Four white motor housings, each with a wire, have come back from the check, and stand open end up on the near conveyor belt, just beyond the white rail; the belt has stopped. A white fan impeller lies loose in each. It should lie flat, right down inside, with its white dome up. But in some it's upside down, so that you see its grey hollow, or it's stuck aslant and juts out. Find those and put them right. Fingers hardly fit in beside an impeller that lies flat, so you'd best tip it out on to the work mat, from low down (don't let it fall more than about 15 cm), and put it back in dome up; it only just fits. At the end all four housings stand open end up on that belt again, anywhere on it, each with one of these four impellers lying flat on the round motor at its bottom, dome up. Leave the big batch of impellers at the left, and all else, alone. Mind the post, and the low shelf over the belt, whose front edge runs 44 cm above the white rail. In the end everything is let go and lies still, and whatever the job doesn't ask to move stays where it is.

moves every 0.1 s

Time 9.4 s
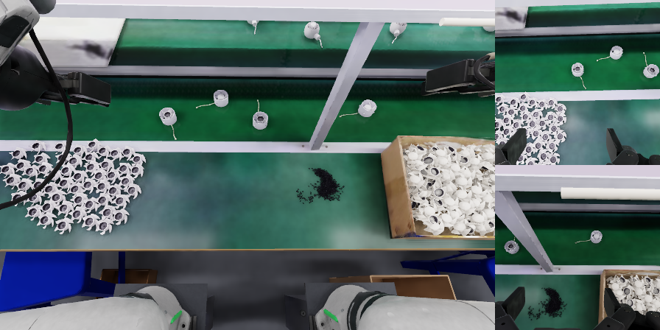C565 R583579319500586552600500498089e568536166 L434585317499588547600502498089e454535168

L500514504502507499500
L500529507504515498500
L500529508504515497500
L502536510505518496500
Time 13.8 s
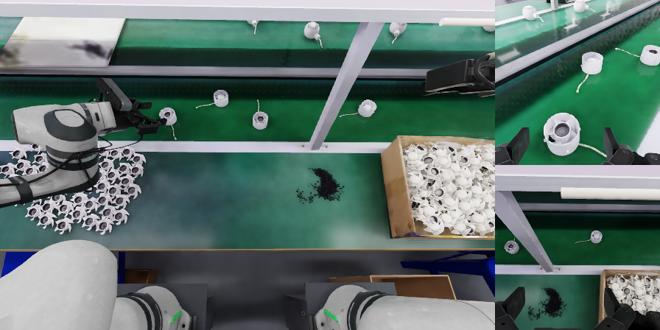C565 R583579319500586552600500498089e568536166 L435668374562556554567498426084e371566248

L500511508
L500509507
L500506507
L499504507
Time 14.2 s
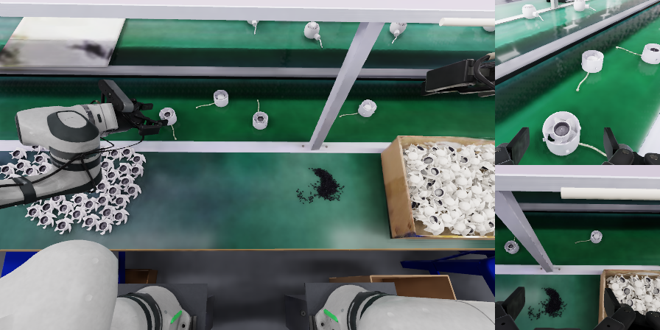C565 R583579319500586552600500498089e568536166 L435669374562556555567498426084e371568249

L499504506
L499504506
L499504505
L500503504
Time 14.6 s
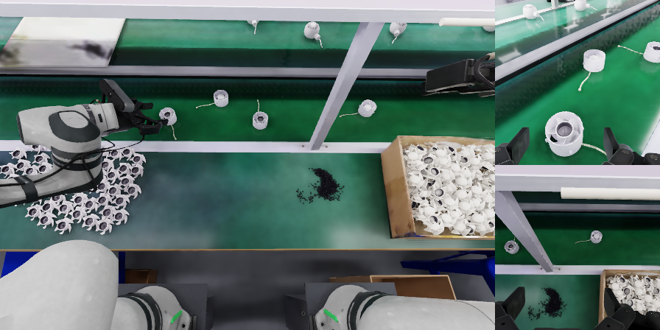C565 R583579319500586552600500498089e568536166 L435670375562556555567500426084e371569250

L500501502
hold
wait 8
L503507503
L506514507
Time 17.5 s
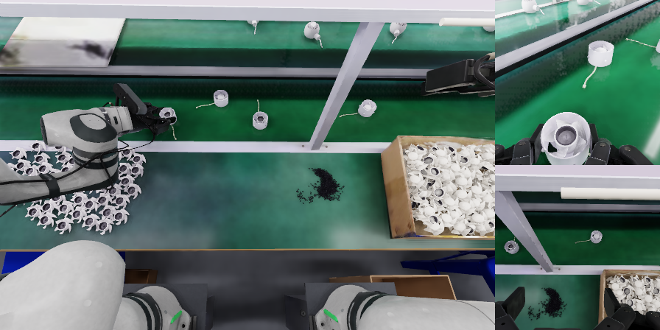C565 R583579319500586552600500498089e568536166 L439679381561556556567500426053e371577257

L500500499500500500460
L500500499500500500460
L500500499500500500460
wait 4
L500485499
L500471499
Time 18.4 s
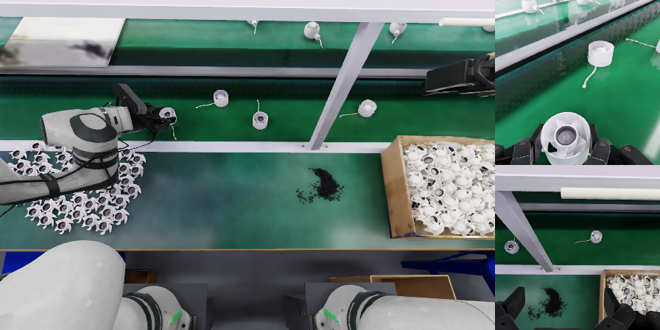C565 R583579319500586552600500498089e568536166 L439679381561556556567500426053e371577257

L504460495498500499490
L508453489496499499490
L518460475490498498490
L526469464486497497490
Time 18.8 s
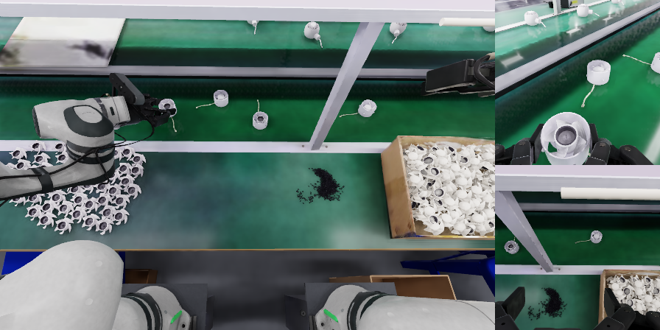C565 R583579319500586552600500498089e568536166 L441669382562554557568500426053e371573255

L525479462485497497490
L527485459484496497490
L528488458483495497490
L529490457482494497490
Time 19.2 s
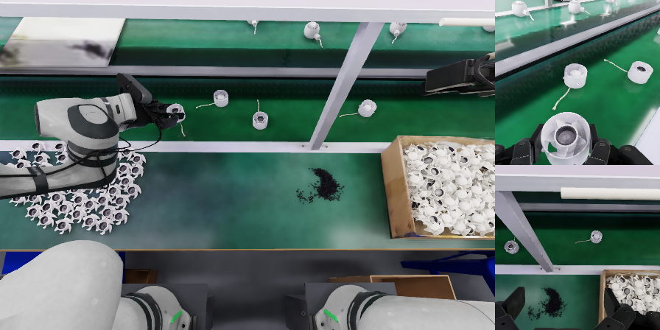C565 R583579319500586552600500498089e568536166 L449665374564558551569488428053e374563255

L531491456481494497490
L532491455481493497490
L531492456481493498490
L532493456481493498490
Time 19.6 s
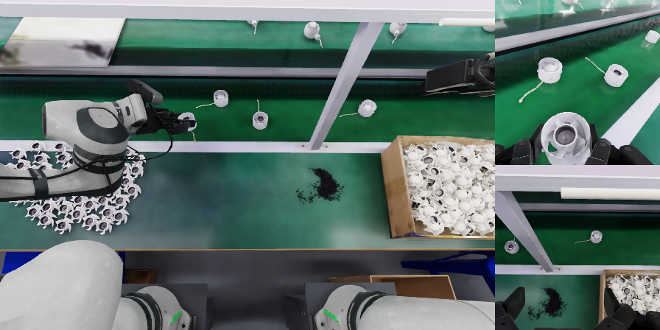C565 R583579319500586552600500498089e568536166 L461663362565562545571473435053e377554255

L532494455481494499490
L531495457481494499490
L531496457481494499490
L531497457481494499490
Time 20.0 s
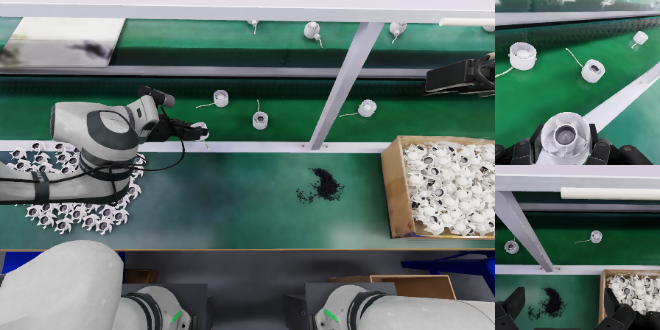C565 R583579319500586552600500498089e568536166 L471660352567564538571460442053e381548256

L531497458481494499490
L531498457481493499490
L531498457481493499490
L527499462483494500490
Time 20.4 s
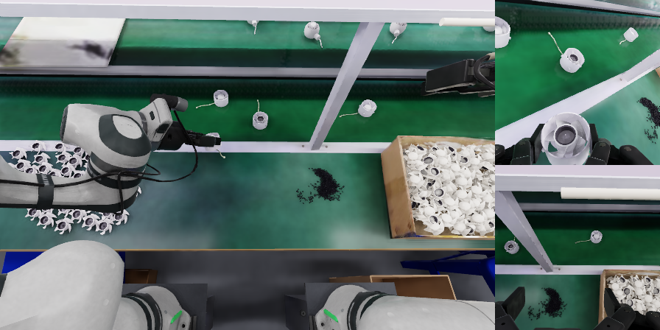C565 R583579319500586552600500498089e568536166 L481658342568566530571449452053e385542256

L521500467485495501490
L515502473487495502490
L508503480477482497490
L503503485465469492490
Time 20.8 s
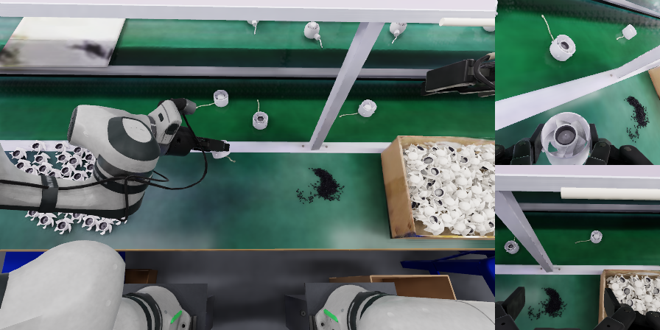C565 R583579319500586552600500498089e568536166 L486658337569568526572442461053e388539257

L500503489457458488490
L500502492453454486490
L500502494451452485490
L501501496451451484490
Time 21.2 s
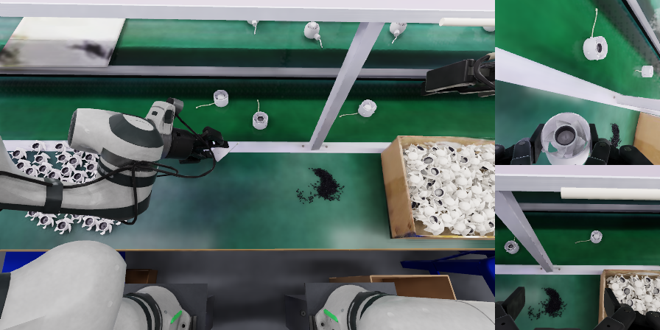C565 R583579319500586552600500498089e568536166 L486659335567569526566428521053e391537258

L502500497450451483490
L502498497450451483490e538468505
L502498497451451483490e543465504
L501498498451451484490
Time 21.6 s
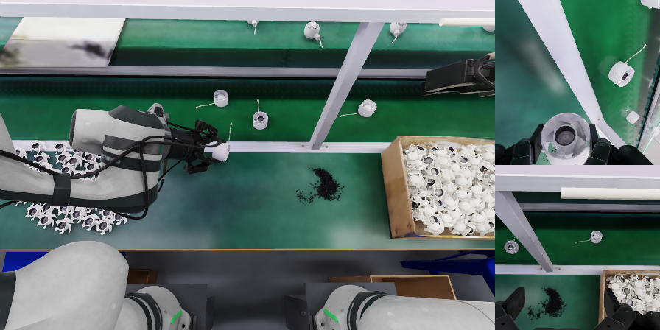C565 R583579319500586552600500498089e568536166 L486659334568569525522448583053e396532260

L501498498451451484490
L500498499451451484490
L499506499466465486490
L498513500480479489490
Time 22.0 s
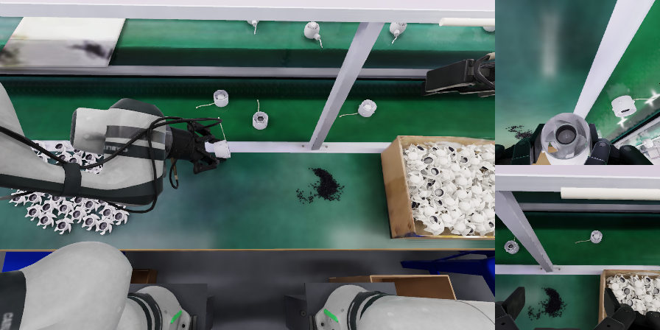C565 R583579319500586552600500498089e568536166 L487660334567570525479486597053e403527261

L499516500491490490490
L502515501496494490490e472529511
L505511502499496490490e469531508
L506506502501498492490
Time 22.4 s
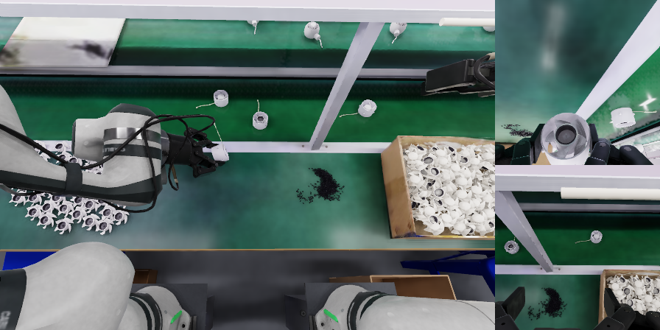C565 R583579319500586552600500498089e568536166 L485664333571566525473493596053e399532264

L506506502502498491490
L504506502503498490490
L503507502504498488490
L503505502504498488490
